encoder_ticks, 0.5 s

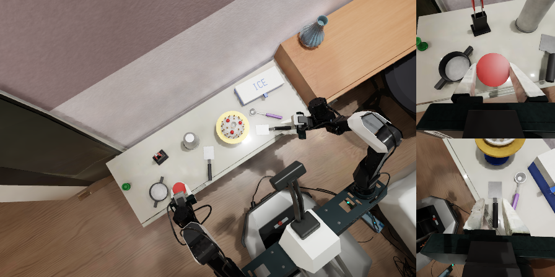R joints 5 82 -36 -24 35 -43, 350 -210 114, 42 64 -64, 84 -55 0, 35. L joints 4 95 -20 -74 -16 7, 403 316 83, 80 -19 -57, -24 -97 -1, 59. Camera 350 197 1418, 12 -8 -99, -59 -81 0
2106,2982,1640,1777,2442,1564,35,2097,3133,1822,1205,1869,2129,59

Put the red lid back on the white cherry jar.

2106,2982,1640,1777,2442,1564,35,2088,3109,1765,1323,1881,2139,53
